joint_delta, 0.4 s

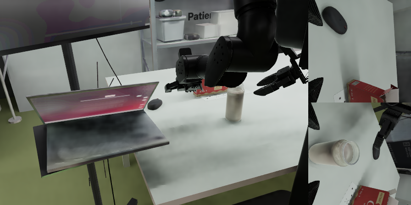R joints 43 -26 28 -122 7 13 5, 191 -14 139, 58 58 -57, 70 -71 -1, 95. L joints 30 10 0 -113 5 23 -5, 381 230 112, 81 -13 -58, -16 -99 0, 95. Camera -593 638 542, 87 -25 -42, -30 -95 -5

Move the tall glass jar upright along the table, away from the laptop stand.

R476516514520506507502500
